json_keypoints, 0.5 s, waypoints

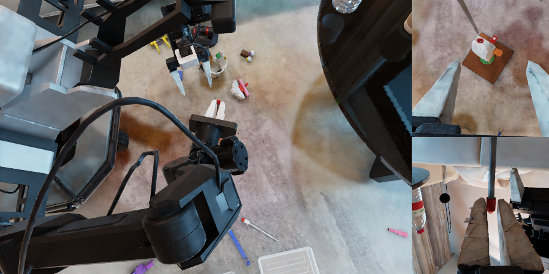R 327 -3 362, 21 93 -29, -98 22 -1, 9. L 269 69 338, 28 -61 -74, -95 -31 -11, 69. Camera 298 -308 987, 0 33 -94, 100 0 0
{"right": {"points": [301.7, -114.8, 397.0, 340.6, -5.9, 362.1, 312.7, 0.3, 361.9]}, "left": {"points": [235.3, 142.2, 427.3, 227.2, 55.4, 333.5, 311.6, 82.8, 343.3]}}

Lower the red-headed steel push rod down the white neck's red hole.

{"right": {"points": [298.8, -113.8, 375.8, 333.3, -4.0, 340.2, 313.8, 0.3, 340.3]}, "left": {"points": [235.3, 141.5, 428.0, 226.9, 54.7, 334.0, 311.8, 82.2, 344.0]}}
